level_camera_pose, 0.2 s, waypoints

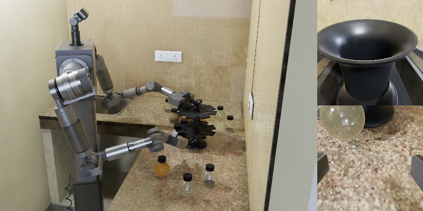R 103 834 1669, 43 57 71, 83 7 -55, 66. L 221 684 1869, 74 16 -65, -67 1 -75, 38. Camera 933, 0 34 94, 100 0 0
R526708667543557571583507445066 L555671717574516435433501425038

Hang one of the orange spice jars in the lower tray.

R521708652533558575589509454066 L555671717574516434433501425034
